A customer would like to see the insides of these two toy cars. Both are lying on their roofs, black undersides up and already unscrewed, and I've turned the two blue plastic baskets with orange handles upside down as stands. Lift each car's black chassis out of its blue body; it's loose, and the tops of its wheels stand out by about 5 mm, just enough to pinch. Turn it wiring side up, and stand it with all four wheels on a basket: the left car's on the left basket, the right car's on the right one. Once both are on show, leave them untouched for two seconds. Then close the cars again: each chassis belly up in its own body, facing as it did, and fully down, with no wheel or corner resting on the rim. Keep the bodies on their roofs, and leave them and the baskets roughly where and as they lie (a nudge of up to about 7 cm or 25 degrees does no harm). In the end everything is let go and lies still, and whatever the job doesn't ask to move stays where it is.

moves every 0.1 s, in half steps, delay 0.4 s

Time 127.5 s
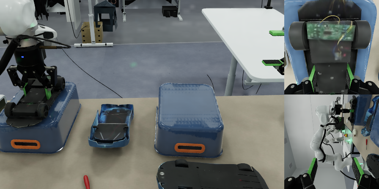C531 R577566417400500496500600499076e627516316 L419616435500600500600500496062e421525317

R467506484502502500478 L547478491499500476490
R465508484500500500489 L547476489501500476490
R457508482 L559470485500498470490
R459508484 L547472487500498472490
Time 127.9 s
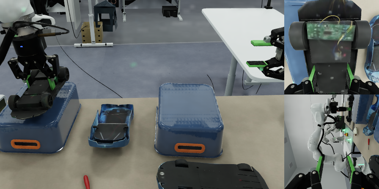C531 R565568412400499496499600499042e623514313 L428607432516599500599484497062e419522314

R461506482 L543474488499500474490
R461506482 L557472489502500470490
R463510482 L553474489501500474490
R459510482 L547472487501500474490
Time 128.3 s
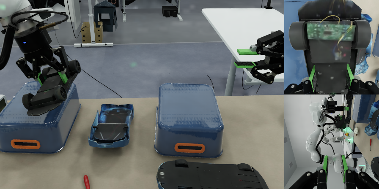C531 R556570409400499495499600499030e620512311 L437602430533594500594467498062e417520312

R459506482 L555470489500498468490
R461508484 L549474489499498474490
R459508484 L547474489501500476490
R461508482 L557466487502500470490
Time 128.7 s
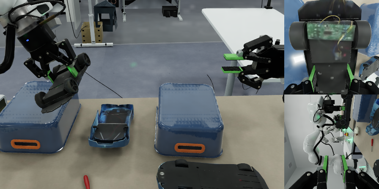C531 R549571405400499495499600499030e617511308 L448596428550587500587450498062e415518310

R463508482 L547472489502500472490
R459508482 L543474488501498474490
R459506482 L555466489500498468490
R463508482 L551470487499500474490
